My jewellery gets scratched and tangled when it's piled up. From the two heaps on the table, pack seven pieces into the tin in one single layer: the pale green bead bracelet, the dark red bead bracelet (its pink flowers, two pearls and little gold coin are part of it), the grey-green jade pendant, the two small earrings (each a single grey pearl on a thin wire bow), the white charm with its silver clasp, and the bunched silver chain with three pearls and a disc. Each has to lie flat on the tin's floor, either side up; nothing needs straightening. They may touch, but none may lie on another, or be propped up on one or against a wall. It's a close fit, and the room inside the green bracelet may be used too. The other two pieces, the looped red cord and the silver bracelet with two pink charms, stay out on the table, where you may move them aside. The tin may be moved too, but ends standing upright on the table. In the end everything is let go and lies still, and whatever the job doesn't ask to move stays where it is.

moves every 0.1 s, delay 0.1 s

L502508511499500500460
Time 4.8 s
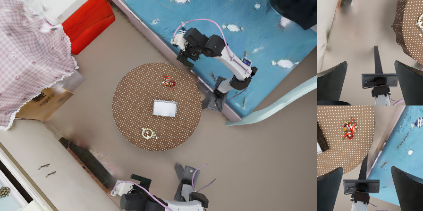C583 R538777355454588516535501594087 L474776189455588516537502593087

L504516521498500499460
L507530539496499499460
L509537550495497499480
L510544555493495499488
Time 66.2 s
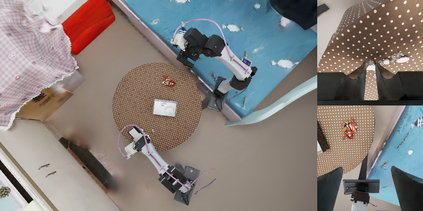C583 R538777355455588516535501594087 L480845244484598494442495581015

L511452534502544503490
L519453542498562502490
L525459544496571502490
L529470540493575502490
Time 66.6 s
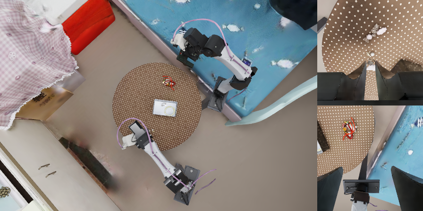C583 R538777355455588516535501594087 L482829255479598504477491597015

L528473538492575502490
L529482541492576504490
L529491546494576506490
L531499547494576507490
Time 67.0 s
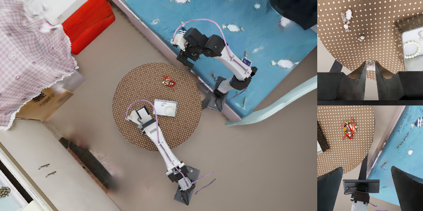C583 R538777355455588516535501594087 L492820268482598511550500587015

L532502546494576507490
L529503546495574508490
L527504546497573508490
L517514533498552505490
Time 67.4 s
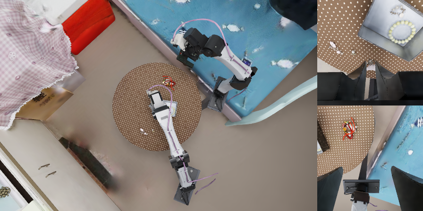C583 R538777355455588516535501594087 L502821284486598517595509529015

L508524520497531502490
L501523511498515500490
L498518506499507499490
L500511504500504499490
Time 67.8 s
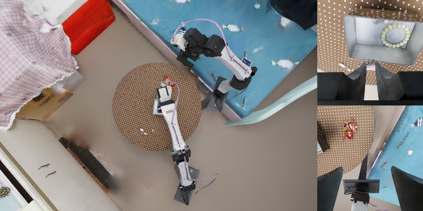C583 R538777355455588516535501594087 L506826291489598518599512495015

L501508501
L502507499
L502507499
L502506500
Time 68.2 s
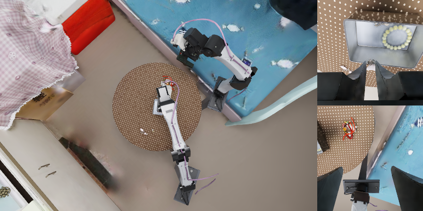C583 R538777355455588516535501594087 L505827291489598519599513493015

L502505500
L501503499
L501502499
hold
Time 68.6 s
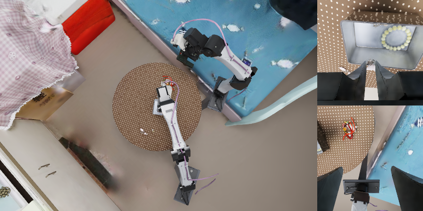C583 R538777355455588516535501594087 L506829291490598518599512492015

L499498500
L499497500
L499497500
L499497500
L499497500
L499497500
L499497500
L499498503503499500490
L499498505506498500490
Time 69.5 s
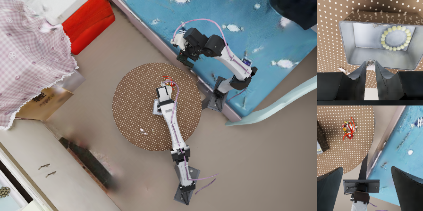C583 R538777355455588516535501594087 L506830292491598519599511492015

L499506502505498500490
L500509499503498500490
L501514497
L502519497
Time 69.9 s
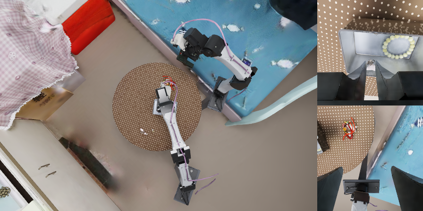C583 R538777355455588516535501594087 L505835293490597522599512493015

L502519496
L501516497
L501511498500499499490
L501508498
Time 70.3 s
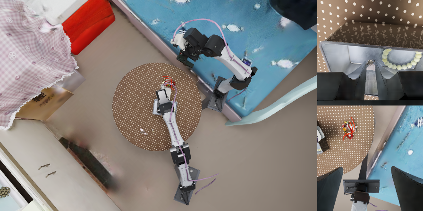C583 R538777355455588516535501594087 L505845292490597521599511493015

L501506500
L502507498
L502503499
L501501500
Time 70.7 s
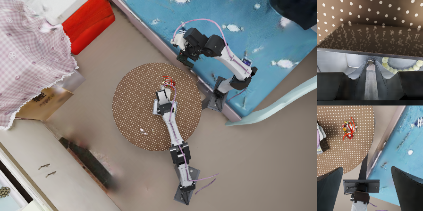C583 R538777355455588516535501594087 L505848291491597521599511493015

hold
L501498501
L501498500
L501498500
L501498500
L501498500
L501497501
L501497500
L501497501
L501498501
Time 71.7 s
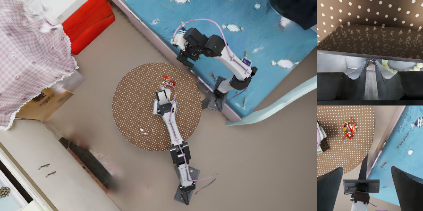C583 R538777355455588516535501594087 L505849291491597521599511493015

L501498500
L501498500
L501498500
L500498501
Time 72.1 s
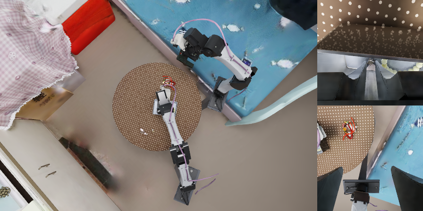C583 R538777355455588516535501594087 L505849291491597521599510494015

L500498501
L499497501500500501514
L499497501501500500506
L499493502
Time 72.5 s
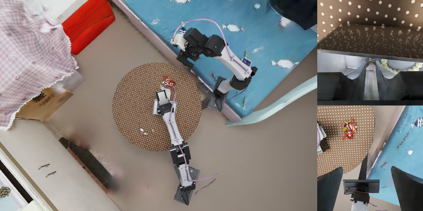C583 R538777355455588516535501594087 L505849291491597521599510494020

L499490502502500501500
L498487503503500501500
L498484503504500501500
L498483503504500501500
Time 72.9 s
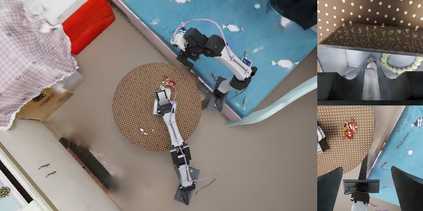C583 R538777355455588516535501594087 L505846292491597523599511494021

L499484503504500501500
L499477504505500502500
L499471505506500503500
L500461509507500503500
